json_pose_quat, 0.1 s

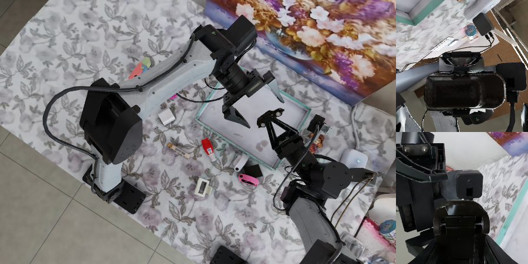R 380 -57 184, 40 92 0, 45 -20 -87, 35. L 382 -24 203, -13 -90 -43, 80 -35 49, 98. Camera 161 21 769, 16 11 -98, 53 -85 -1
{"right": {"position": [0.380, -0.057, 0.184], "rotation": [0.633, -0.707, -0.037, -0.314], "gripper": 0.035}, "left": {"position": [0.382, -0.024, 0.203], "rotation": [0.450, 0.768, 0.352, -0.291], "gripper": 0.098}}

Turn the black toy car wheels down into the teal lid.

{"right": {"gripper": 0.000}, "left": {"position": [0.385, -0.034, 0.195], "rotation": [0.452, 0.772, 0.352, -0.276]}}
